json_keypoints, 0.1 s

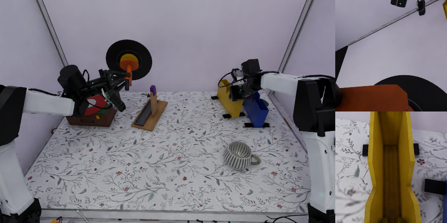R 591 -300 98, 62 14 -78, 20 -98 -1, 39. L 444 166 298, 37 -92 13, 46 6 -88, 20. Camera -166 -6 654, 76 3 -65, 3 -100 -2
{"right": {"points": [517.0, -316.1, 191.4, 585.0, -270.8, 98.7, 596.8, -328.9, 98.0]}, "left": {"points": [399.8, 276.5, 282.5, 453.2, 167.3, 280.6, 434.9, 164.9, 315.6]}}

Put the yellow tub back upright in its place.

{"right": {"points": [519.5, -318.9, 197.7, 594.9, -293.0, 107.4, 598.9, -312.6, 107.3]}, "left": {"points": [399.9, 276.5, 282.5, 448.8, 166.7, 289.4, 439.5, 165.5, 307.1]}}
